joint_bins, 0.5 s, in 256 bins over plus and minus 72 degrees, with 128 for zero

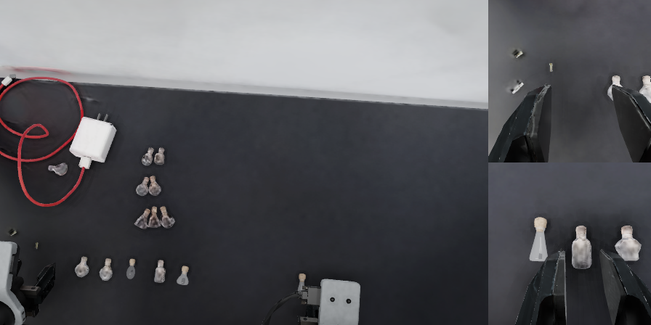R joints 5 -42 51 -27 56 14 -54, 158 -125 18, 60 1 -80, 1 -100 0, 26. L joints 42 54 21 -31 -60 35 8, 161 286 68, 62 1 -79, 3 -100 1, 45. Camera 135 -12 763, 28 3 -96, 10 -100 0

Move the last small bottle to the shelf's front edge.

142 87 106 110 148 119 145 142 128 128 128 128 128 128 128 145
